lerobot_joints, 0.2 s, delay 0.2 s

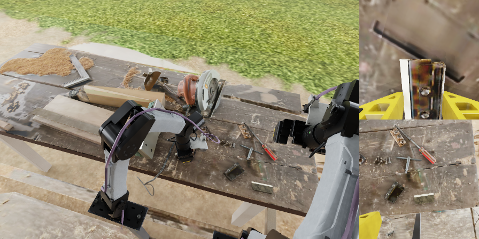R joints -14 77 98 -83 -5 -12, 273 -282 323, 48 -2 -88, -2 -100 2, 94. L joints -29 110 66 -41 3 34, 299 57 13, 5 -8 -100, -89 -46 0, 34. Camera -107 -44 777, 60 19 -78, 30 -95 0
{"right_j1.pos": -13.8, "right_j2.pos": 76.7, "right_j3.pos": 97.9, "right_j4.pos": -83.1, "right_j5.pos": -5.2, "right_j6.pos": -11.7, "right_grip.pos": 100, "left_j1.pos": -28.7, "left_j2.pos": 110.0, "left_j3.pos": 65.6, "left_j4.pos": -41.0, "left_j5.pos": 2.8, "left_j6.pos": 33.8, "left_grip.pos": 36}

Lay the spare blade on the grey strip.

{"right_j1.pos": -13.8, "right_j2.pos": 76.7, "right_j3.pos": 97.9, "right_j4.pos": -83.1, "right_j5.pos": -5.2, "right_j6.pos": -11.7, "right_grip.pos": 100, "left_j1.pos": -27.5, "left_j2.pos": 95.5, "left_j3.pos": 67.9, "left_j4.pos": -57.3, "left_j5.pos": 1.1, "left_j6.pos": 19.1, "left_grip.pos": 0}
